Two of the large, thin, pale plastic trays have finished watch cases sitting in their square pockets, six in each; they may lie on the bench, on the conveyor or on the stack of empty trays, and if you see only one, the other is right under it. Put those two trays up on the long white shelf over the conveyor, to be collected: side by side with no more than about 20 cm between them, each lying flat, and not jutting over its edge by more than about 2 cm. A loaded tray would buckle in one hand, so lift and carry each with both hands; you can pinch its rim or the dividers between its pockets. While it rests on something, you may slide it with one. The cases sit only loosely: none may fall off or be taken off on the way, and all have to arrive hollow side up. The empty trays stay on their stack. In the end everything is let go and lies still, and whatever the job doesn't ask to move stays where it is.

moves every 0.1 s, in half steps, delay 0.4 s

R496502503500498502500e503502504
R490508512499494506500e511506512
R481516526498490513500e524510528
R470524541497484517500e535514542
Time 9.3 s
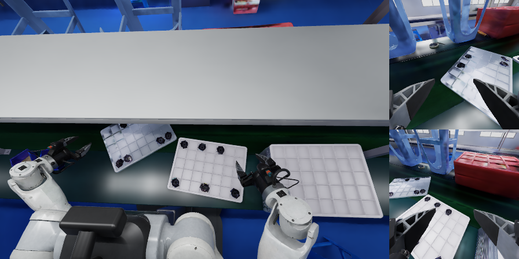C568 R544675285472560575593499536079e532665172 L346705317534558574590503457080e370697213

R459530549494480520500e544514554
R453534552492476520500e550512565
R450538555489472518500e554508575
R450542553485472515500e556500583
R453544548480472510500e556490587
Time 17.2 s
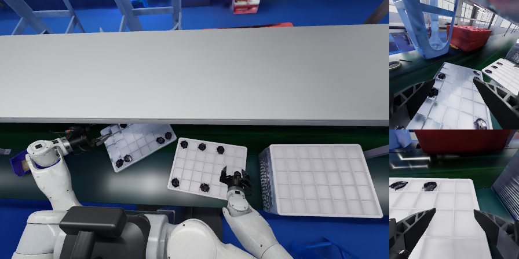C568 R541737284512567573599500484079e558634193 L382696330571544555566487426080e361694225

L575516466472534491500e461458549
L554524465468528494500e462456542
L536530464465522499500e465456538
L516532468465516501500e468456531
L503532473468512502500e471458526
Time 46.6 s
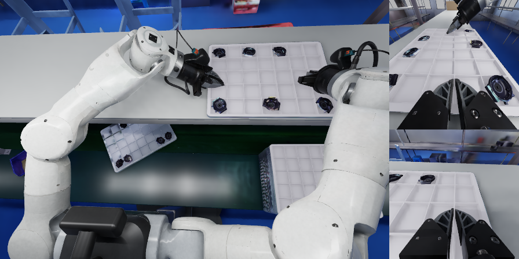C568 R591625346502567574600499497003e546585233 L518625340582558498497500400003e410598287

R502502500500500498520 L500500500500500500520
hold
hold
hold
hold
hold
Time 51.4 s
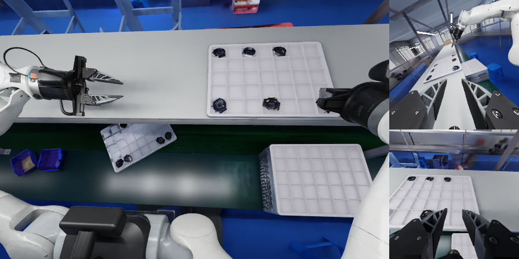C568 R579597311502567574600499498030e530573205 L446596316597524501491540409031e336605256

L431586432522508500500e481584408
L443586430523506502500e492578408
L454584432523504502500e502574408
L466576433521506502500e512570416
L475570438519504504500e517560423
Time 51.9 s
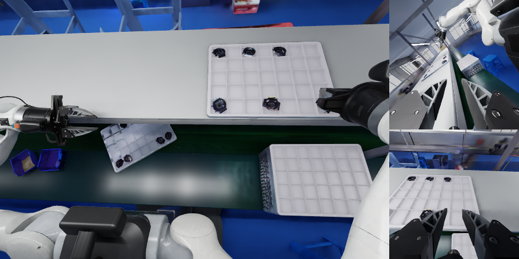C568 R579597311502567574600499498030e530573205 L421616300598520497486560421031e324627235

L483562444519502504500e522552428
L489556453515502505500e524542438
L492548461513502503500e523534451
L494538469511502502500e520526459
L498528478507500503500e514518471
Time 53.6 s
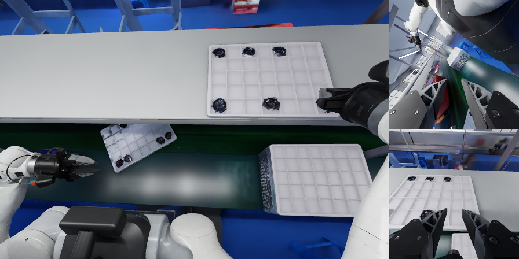C568 R579597311502567574600499498030e530573205 L409647276597526498478580444031e329651203

L510610612429474484500e481440598
L496658613426466497500e491444608
L477702600429460510500e504450611
L456736576433458524500e515460613
L427742552442460536500e524466609
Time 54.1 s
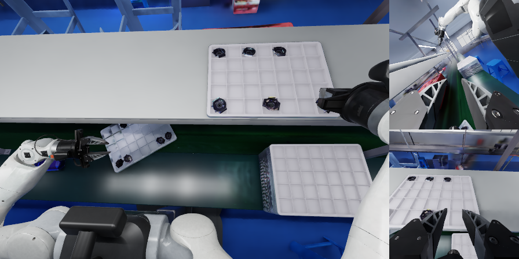C568 R579597311502567574600499498030e530573205 L414654296600501504503550413031e324640220

L404724530456464544500e531474602
L392698512466470546500e534484589
L394656501476478544500e533490573
L412608499487486535500e527496554
L444560497492494522500e519498531
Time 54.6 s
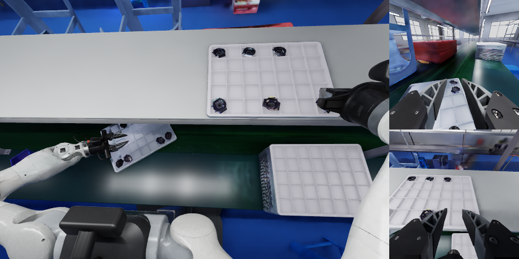C568 R579597311502567574600499498030e530573205 L405701318592523533533503406031e325629245

L479524498497498507500e507500513
L496506501
hold
hold
hold
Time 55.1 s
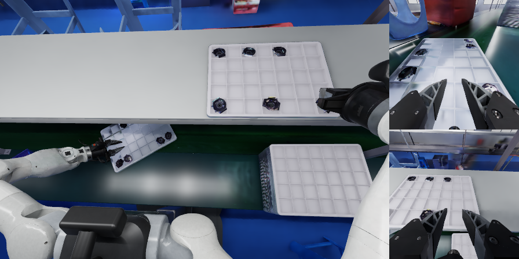C568 R579597311502567574600499498030e530573205 L382736320571557541550500413031e332626262

R502504498502500502500e501502494
R502512487507500507500e502508477
R501524473515498511500e503518454
R499534464524498518500e503528434
R492542459534500526500e504542420
R481546457541500532500e504556409
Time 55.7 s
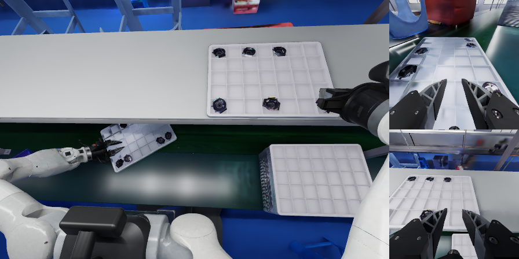C568 R579598311502566575600500498030e530574203 L382737320571557541550500413031e333627262

R468544462549500539500e506568407
R460540471554504544500e506580411
R451532479557506550500e506590417
R446520486555508552500e506596427
R445512493552508553500e506596440
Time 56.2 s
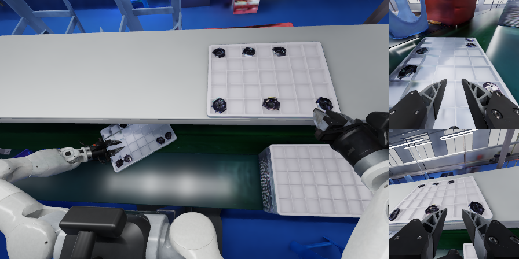C568 R578608302490542590598521500031e531583187 L382737320571557541550500413031e333627262

R448504496547506550500e505590454
R453500499537506543500e505578466
R462496502527504533500e504562479
R474494501516500519500e504540489
R488496500508498509500e504518497
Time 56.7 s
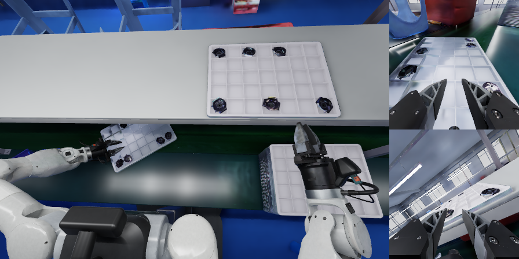C568 R568616297493491599580559511030e531603169 L382737320571557541550500413031e333627262

R494498501
R495498503
R495498503
R495498503
hold
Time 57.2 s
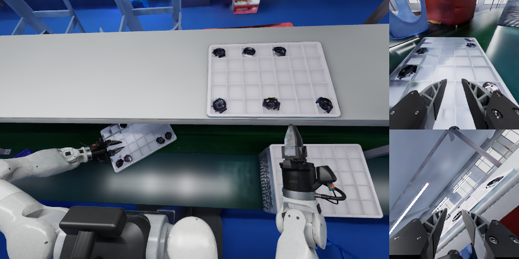C568 R563616296499474597567572520030e532614164 L382737320571557541550500413031e333627262

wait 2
R500504500e500504500
R502514498e502514498
R501528496498498500500e501528494
R501540494496498501500e502542491
R498554492496496501500e502556489
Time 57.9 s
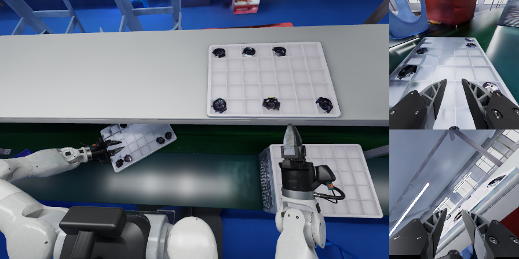C568 R562616297499473596566572521030e532615164 L382737320571557541550500413031e333627262

R493566495496494503500e502570491
R484574501496492503500e503582495
R471582510496490503500e502592502
R457590521495486503500e504600509
R439594531494482501500e504604522
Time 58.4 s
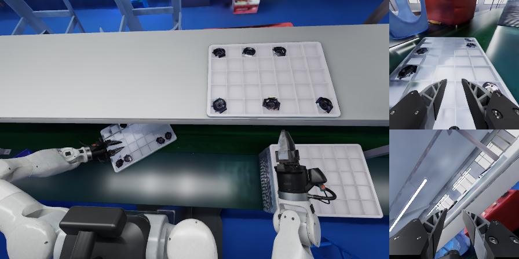C568 R561625296496477597566573520030e532622163 L382737320571557541550500413031e333627262

R423594542496478499500e504608532
R404594552495474497500e505610544
R388588560494470493500e503608555
R372576565496468489500e503602567
R362566567497466484500e503596577
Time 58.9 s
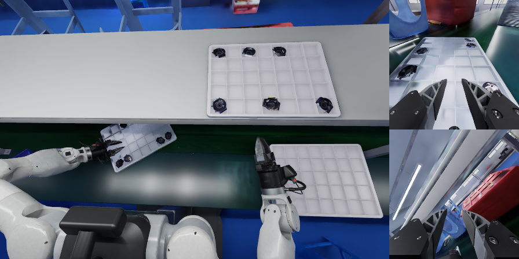C568 R549654300483486597562576522031e533648165 L382737320571557541550500413031e333627262

R354558566498464480500e503588585
R354548564502464477500e503578593
R357538560505466473500e503566597
R366532554505468466500e503554597
R375526546505470464500e503542597
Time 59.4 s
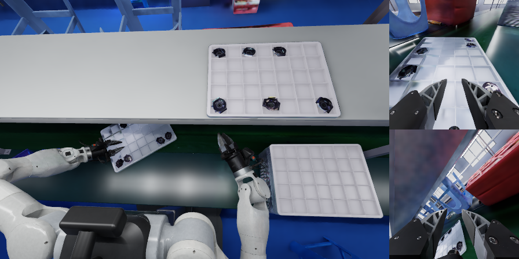C568 R515679315454498589561571533031e534672180 L382737320571557541550500413031e333627262

R390520543509472464500e503532595
R408516537511476463500e502524589
R423514534511480465500e500514582
R439510531510484467500e501508573
R455508528510488469500e503504563
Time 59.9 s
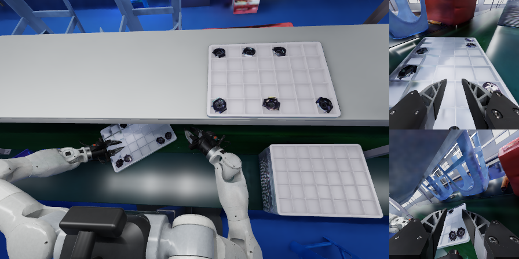C568 R479693326431516571567552553031e534687203 L382737320571557541550500413031e333627262

R466504523509490476500e502500551
R477502517507494482500e501500536
R488500513504496489500e500500522
R495500505e500500508
hold
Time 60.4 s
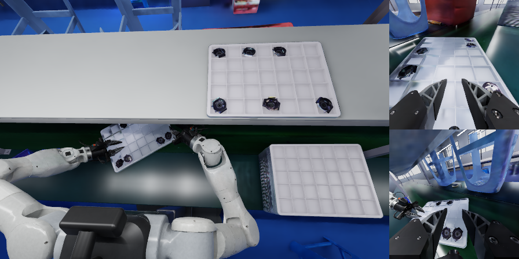C568 R462698333428532562569527567031e535690220 L382737320571557541550500413031e333627262

hold
hold
hold
hold
hold
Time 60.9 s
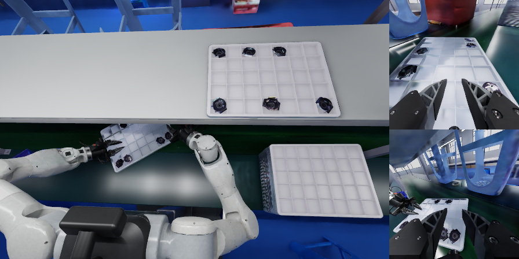C568 R460698335429535561569521569031e535690225 L382737320571557541550500413031e333627262

R496512509498504500500e493504504
R486540531494510499500e477514519
R465574558489516498500e453526542
R437598574488520492500e433530564
R407606576489518486500e421526581
R387598568492514479500e412516591
R385580556497510474500e410504590
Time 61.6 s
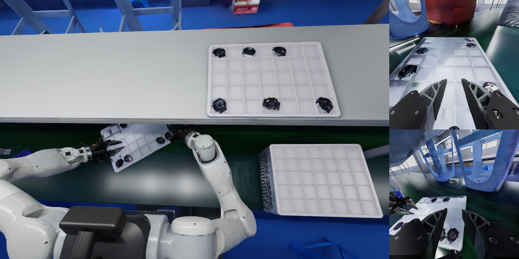C568 R458705339433539563573522565031e531691229 L382737320571557541550500413031e333627262

R395554544505504473500e418496580
R417528535507500474500e433490564
R448508525507500484500e457490541
R474494513505500495500e481494518
R493496504
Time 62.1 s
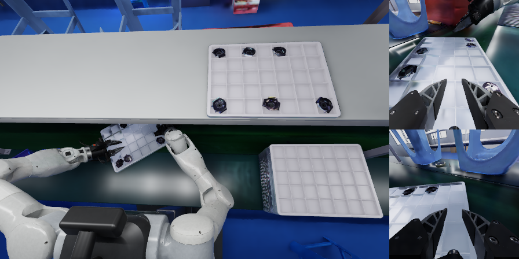C568 R439733353451556567585513552031e514696246 L382737320571557541550500413031e333627262

hold
hold
hold
R498504500 L500506498
R500510500 L500510498
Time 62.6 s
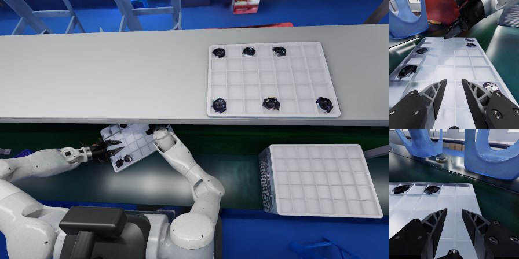C568 R428737358458559569585500552031e505694254 L382737320571557541550500413031e333627262

R500512500 L500512498
R498510498 L500510500
R498510498 L500510498
R498508498 L500508498
R500508498 L500508498498500502500
R498508498 L500506500
R498508498 L502506500
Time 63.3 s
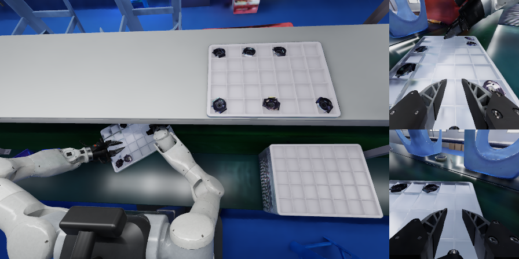C568 R428739358459559570586499552031e505694254 L382739320571557541550500413031e333628263

R498508498 L502508498e494508493
R500506498 L500506498e494508491
R500506498 L498504498
R500506498 L500506498
R500508498 L499506496
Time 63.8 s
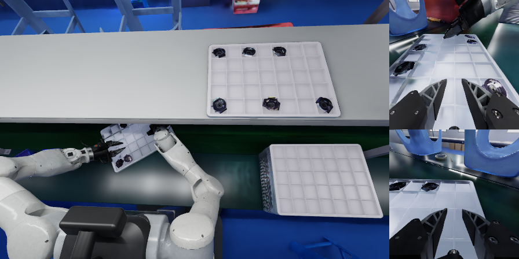C568 R428741358459559570586499552031e505694254 L382740320571558541550500413031e334629264

R498506498 L499506496
R498506498 L500506498
R498506498 L502506500
R500508498 L502506500
R498508498 L500506500
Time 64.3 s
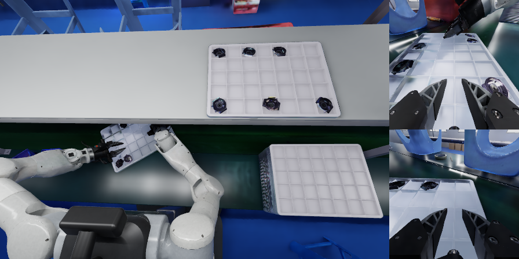C568 R428742359459559570586499552031e505694254 L382742320571558541550500414031e333630263

R498504498
Le494502493
Le494502491
hold
R498502498 L500502498
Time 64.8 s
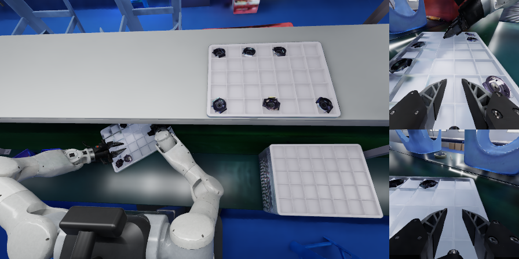C568 R428743359459559570586499552031e504694254 L382743320571558541550500413031e334631264

R500504498 L500504498
R500504498 L500504498
R500506498 L500504500
R500508498 L500506500
R500506498 L500504500
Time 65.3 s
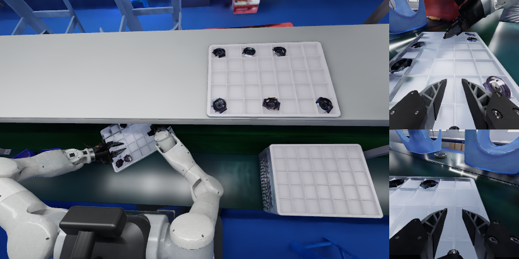C568 R428743359458559570586500552031e504694254 L382743320571558541550500414031e333632264

R500506498 L502504502
R500508498 L503504504
R500500500 L500500500
R500500500
hold
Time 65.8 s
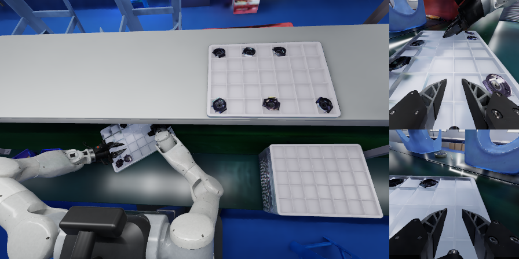C568 R428744359458558570586500552031e504694254 L382744319571558541550500413031e334633264

hold
hold
R500500500500500500469 L500498500500500500469
R500500500500500500469 L500498500500500500469
R502500500500500500483 L496498503500500500483
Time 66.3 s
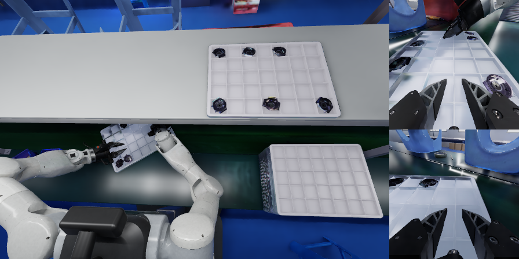C568 R428745358458559570586500552031e504695254 L382744319571558541550500413031e334633264

hold
hold
hold
hold
hold
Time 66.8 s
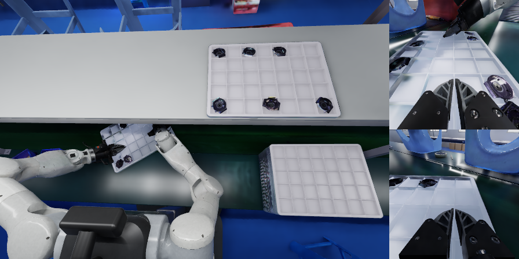C568 R428744358458558570586500552003e504695254 L382744319571558541550500413003e334633264

R500492500 L500492500
R500484500 L500484500
R508470498 L506470501
R514460497500502500497 L512458500
R521470494502504500497 L518470498502502500498
R527488491 L522486496502504500498
R530500486500504500497 L525496491
R532500487 L525496493500504500498
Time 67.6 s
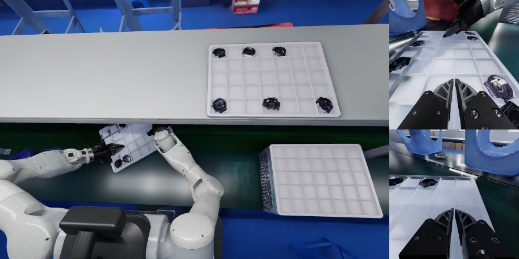C568 R428741358458559569585500552003e505694254 L382741319571558540550500413003e332630262

R530500486498504500497 L525496493500506500498
R526500489 L522496496
R526502489500504500497 L522498496500504500498
R528502488500506500497 L523500493
R530502488 L525500493500504500498
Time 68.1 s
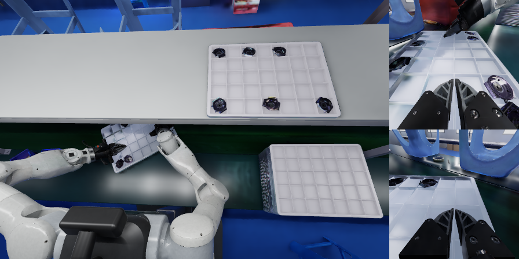C568 R434737355460558571587499549003e510695250 L387737318572558539548500412003e331627260

R530502488500504500497 L525500493500506498498
R532504487 L525500493
R528504486500504500497 L523500491498504500498
R530504488 L525500493
R530502488500504498497 L525500495500504500498
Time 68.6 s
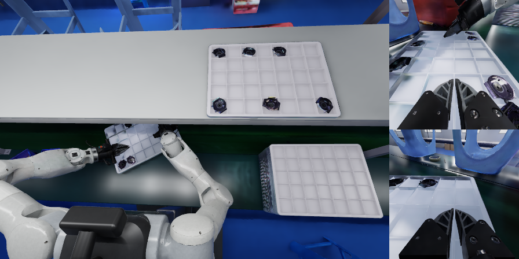C568 R440736353462558572588500547003e514696246 L392736317573558537545501411003e332627261

R530502488500506498497 L525500493500506500498
R530504486 L525502491
R530504486500504500497 L527502491500504500498
R528502488 L523500493
R528504488500504500497 L523500493500504500498
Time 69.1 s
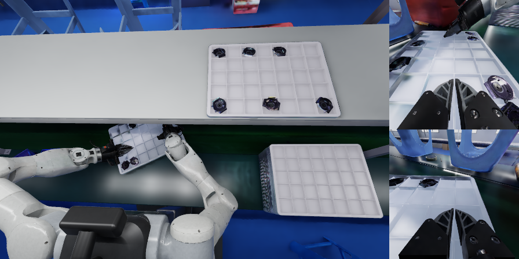C568 R447736350465558573590499544003e518696242 L398736315574558534542500409003e334627264

R530502488 L525500493500506500498
R530504486498504500497 L527500491
R532504485498504500497 L527500491500504498498
R530502486500504498497 L527502491500504498498
R528502488500504498497 L523500493500504500498
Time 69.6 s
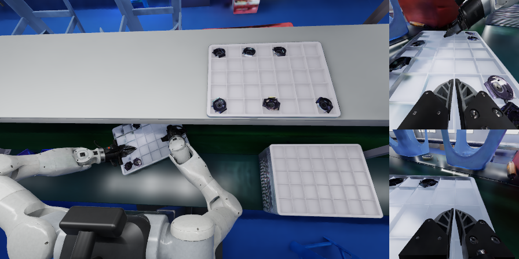C568 R453736347467558574591500541003e522695238 L402736314575558533540501408003e335627266

R528504488500504500497 L523500493500504500498
R530502488500504500497 L525500493500506500498
R532504485500504498497 L527500491
R532504485500504498497 L527500491498504500498
R532504485500506500497 L527502491498504500498
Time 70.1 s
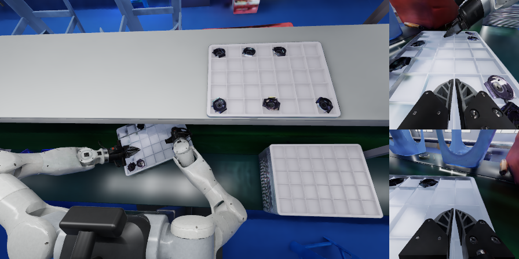C568 R460736344469558575592500538003e526694233 L408736312576558530536501407003e337627268

R528502488 L523500493500504498498
R526502487 L523502491
R530500488500504498497 L525500491500504500498
R532502485 L527500491
R530502486500504500497 L527500491500506500498
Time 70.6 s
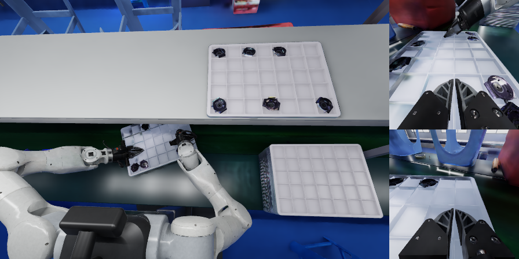C568 R466736341471558576594500535003e529693229 L414736311577558528533500406003e339627271

R532502485500504500497 L525500491
R528502486500504498497 L523500491
R528502486500504498497 L523500491498504500498
R530500488500504500497 L525498493
R530498488500504500497 L527498491500504500498
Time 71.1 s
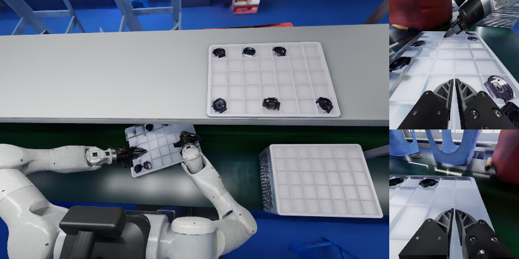C568 R473736338474558577595500532003e534691224 L420736310578558525530501405003e341627273

R530498486500504498497 L527498491500504500498
R529498484 L527498491500504500498
R526498487500504498497 L523498491500504500498
R526498487 L522498489
R528496486500504500497 L524496489498504500498
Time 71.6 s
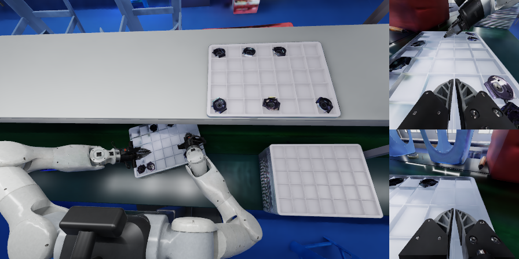C568 R480736335476558578596500529003e537688220 L425735308578558523528500404003e343627276

R530496486 L525494491
R528494486500504500497 L525494491500504500498
R528494486 L525494491
R526496487 L522496489500504500498
R526494487500502498497 L522494489
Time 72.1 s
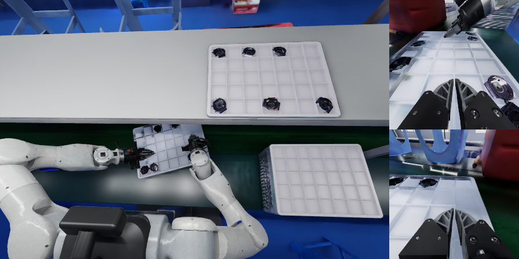C568 R486735331479558578596500526003e540685215 L431734307579558520525500403003e345627278

R528492486 L523492491500504500498
R528492486500504498497 L524490489
R528492486 L525490491500504500498
R528492486 L525490491
R526492489500502500497 L523490491
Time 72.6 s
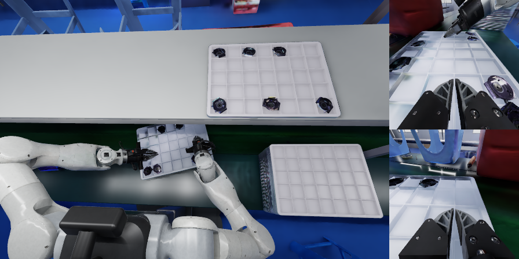C568 R492733328480558579597500524003e544681212 L436733305580558519522500403003e347627279

R524492487500504500497 L520490490498504500498
R526490487 L522488489
R526488487 L524486489
R528488486500502498497 L524486489500504500498
R526488487 L522486489
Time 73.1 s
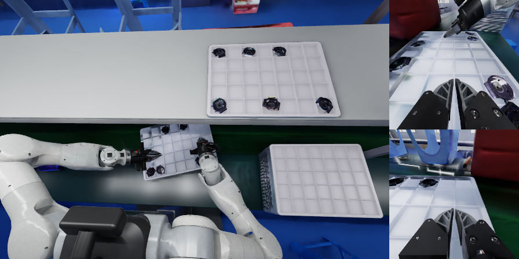C568 R497731326482558579597500522003e547676208 L441730303580558517521501402003e349626281

R524490487500502498497 L520488490
R540478478500504498497 L535476483500504500498
R557464468500506498497 L553462477500506500498
R564462463499506496497 L558458474500508500498
R563468457497504496497 L557460470498508500498
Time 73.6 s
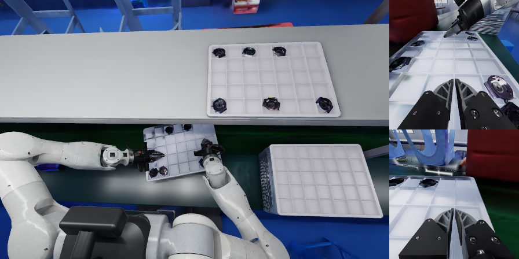C568 R504727322483558580598501520003e551670204 L447727301580558515518500402003e351624282

R563468457498506498497 L557458470498506500498
R564470454496508501497 L557458470500506500498
R566470454496508501497 L560458472500508500498
R567468456498508500497 L560456472500508500498
R567466458498508500497 L560454474502508500498
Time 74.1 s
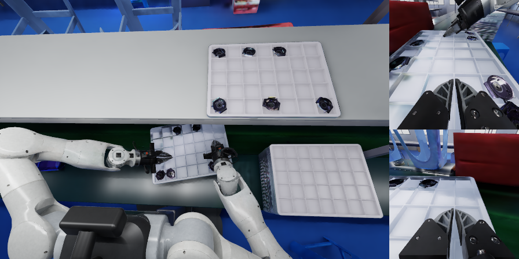C568 R517716316487557581599499516003e553658193 L460717297581557512514500401003e356620285

R567464460498508498497 L560454474500508500498
R567462460500510498497 L560454474500506500498
R567460460500510500497 L560454474502506500498
R567462460498508500497 L562454471502508500498
R568460462500508500497 L562454471502506500498
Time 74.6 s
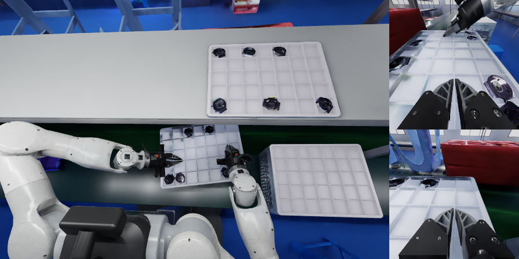C568 R531706307490558581599500513003e546653179 L474707291581558508510500400003e363616288

R568460462500508500497 L560452472502506500498
R567460460500508500497 L560452472500506500498
R568458462500508500497 L562452471500506498498
R568460462500506500497 L561454469
R568460462500506500497 L561452467502506500498
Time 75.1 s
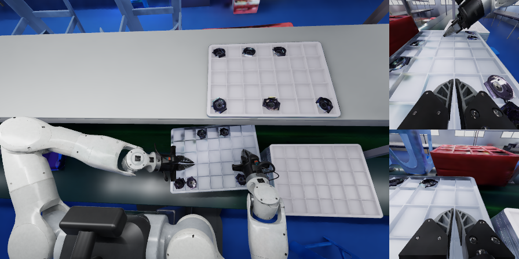C568 R549694297494558581600499507003e538649169 L490695284581558504505500400003e375611291

R567460460498506498497 L561452467502506500498
R567458460500506498497 L563452467
R567458460 L562452465502504498498
R567458460 L560452465
R567458460498506498497 L560452465500504500498
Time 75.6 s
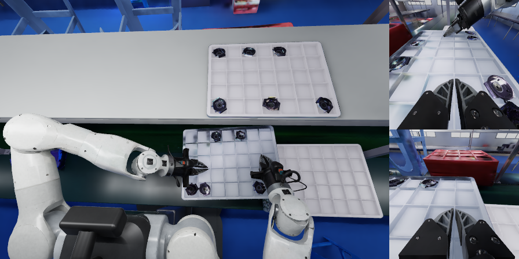C568 R564683288497558581600500504003e534646165 L505683277581558501501500400003e386607292

R568458462498506498497 L560452465
R566458462 L560454465
R566458462 L560454463502504498498
R566458464500504498497 L560454465
R566458464 L558454466
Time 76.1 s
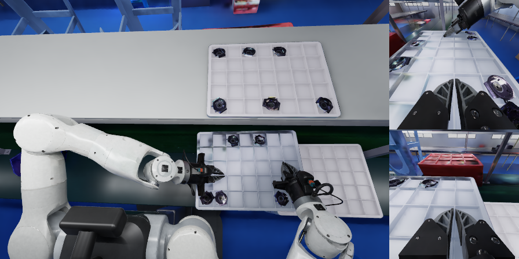C568 R580671278499558581600500501003e534641164 L521671269581558499499499400003e399603291

R566458462 L560452463
R557466470 L549460470500502500498
R546474476500504498497 L540468478
R533482483 L527478482
R526486487 L521482483
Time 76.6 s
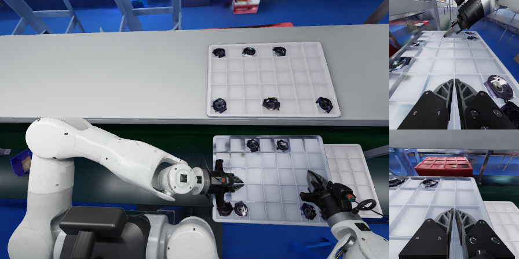C568 R595660269500558582600501500003e537636165 L536660260582558498497500400003e412600287

R517492493 L510490490
R510498498 L503496495
R506500499
R506500499
R506500499 L499500496
